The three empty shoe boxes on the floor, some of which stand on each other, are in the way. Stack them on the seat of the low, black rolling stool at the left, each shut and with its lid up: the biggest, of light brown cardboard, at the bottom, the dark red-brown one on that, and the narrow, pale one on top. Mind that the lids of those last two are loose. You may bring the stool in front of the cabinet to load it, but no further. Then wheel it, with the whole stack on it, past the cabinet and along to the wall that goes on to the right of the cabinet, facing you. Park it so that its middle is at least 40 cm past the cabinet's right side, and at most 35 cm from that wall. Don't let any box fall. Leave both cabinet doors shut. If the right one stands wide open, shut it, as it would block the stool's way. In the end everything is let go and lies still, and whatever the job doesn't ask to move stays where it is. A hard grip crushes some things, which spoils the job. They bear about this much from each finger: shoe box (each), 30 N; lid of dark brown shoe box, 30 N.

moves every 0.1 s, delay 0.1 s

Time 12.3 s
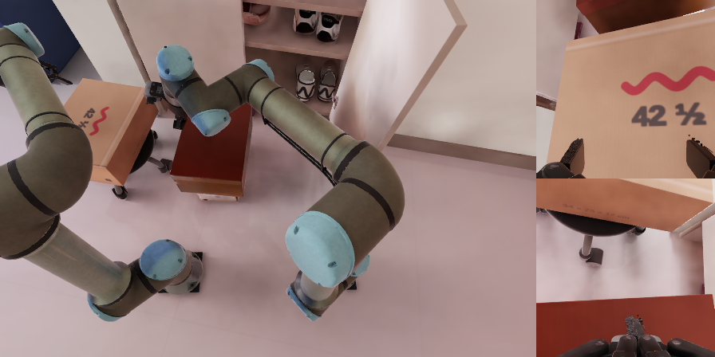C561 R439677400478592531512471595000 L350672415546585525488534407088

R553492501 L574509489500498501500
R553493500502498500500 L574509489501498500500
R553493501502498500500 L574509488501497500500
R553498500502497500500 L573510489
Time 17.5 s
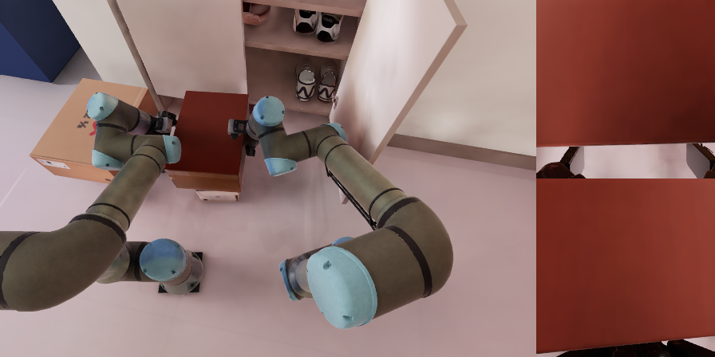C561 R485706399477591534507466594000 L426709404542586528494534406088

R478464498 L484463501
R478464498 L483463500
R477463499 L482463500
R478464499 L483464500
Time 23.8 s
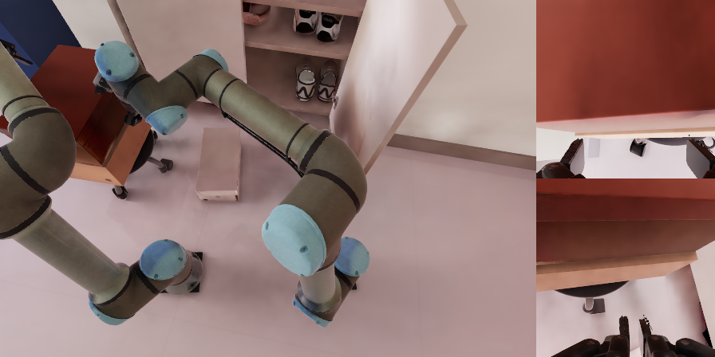C561 R414665396475589538538472588016 L326652419545586525485534407088

R577488480497523515511 L524452512500498500500
R577489479499523515519 L543472505
R577489478499523513510 L554481501500498501500
R576490476501523512518 L568494495500498501500
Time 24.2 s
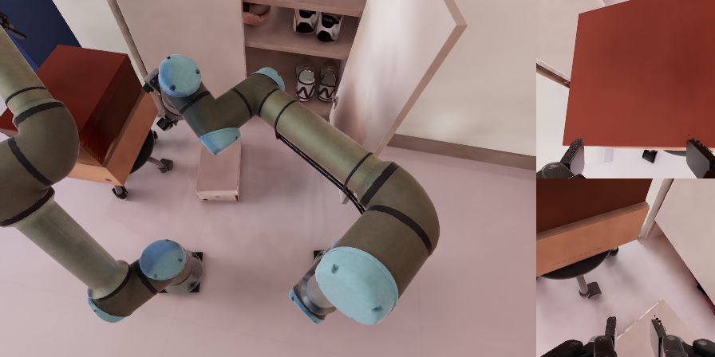C561 R445661387470584544568486572042 L339636423544586526488534407088

R576490476503524511509 L573500492
R576491475506525509515 L577505490501498500500
R577492475507526508507 L578504491500498500500
R576493473508527506513 L578505492500497500500
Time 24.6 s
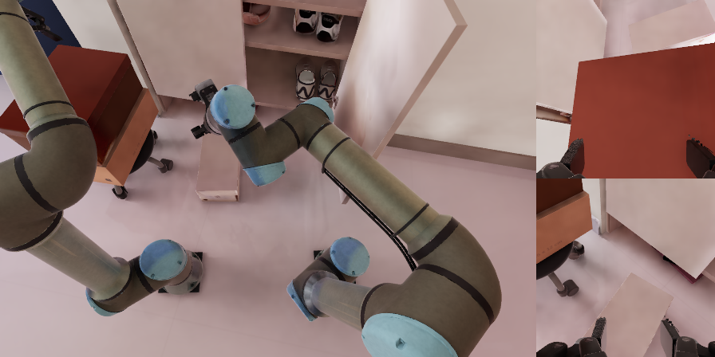C561 R469658379474579555585493551054 L362636420543586527490534407088

R576493472509527505507 L577505492
R576493470511528503511 L575508491500498501500
R576494469512528501506 L573510491500498501500
R576495468512529501511 L565522491
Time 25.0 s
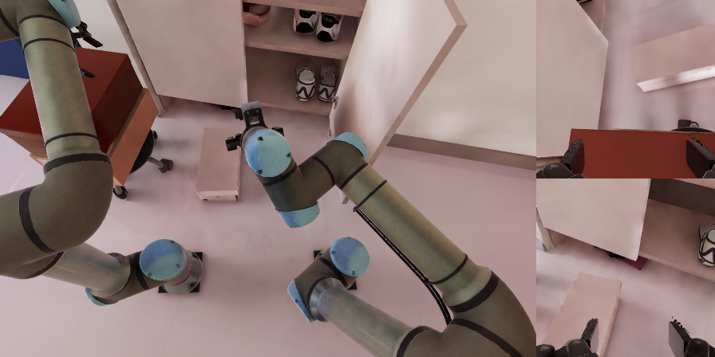C561 R499656367494569572599494515069 L392640417541587528493534406088

R576494468512529500506 L558530490501498500500
R576494468512529501511 L545547490500498500500
R576494468512529500505 L538556490500497501500
R574494471511528500509 L529567490
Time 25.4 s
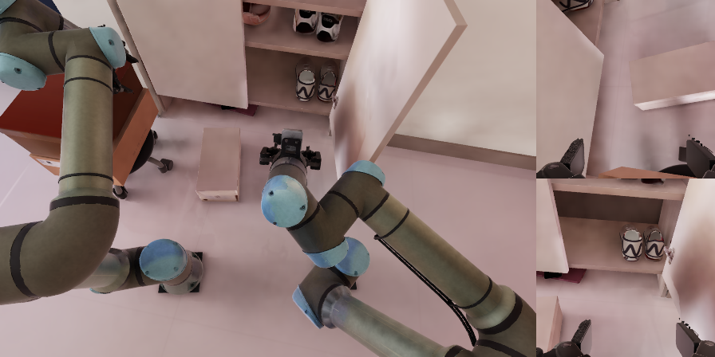C561 R526654356521559578597495478081 L410654414540587529495534406088

R573494475511528499505 L528569490501498500500
R568495483510527498506 L526571490500498500500
R564497488510526498500 L526571490
R551498495508521497500 L525572490500498501500
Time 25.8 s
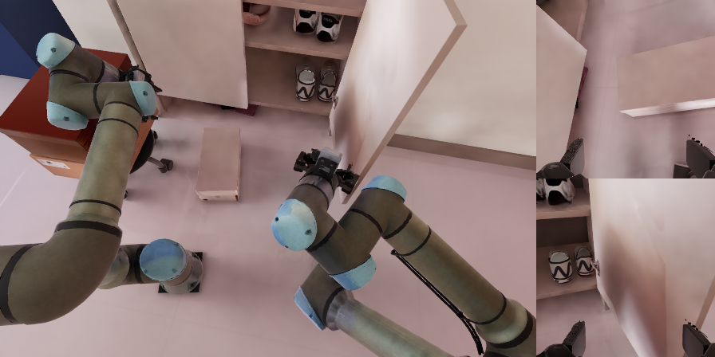C561 R551653349548549573584499446087 L420680410539587530497534406088

R542498498506518497500 L525572490
R527498501503512497500 L526572490500497500500
R519498501502508498500 L526572490
R508499500501503499500 L524566490500498500500
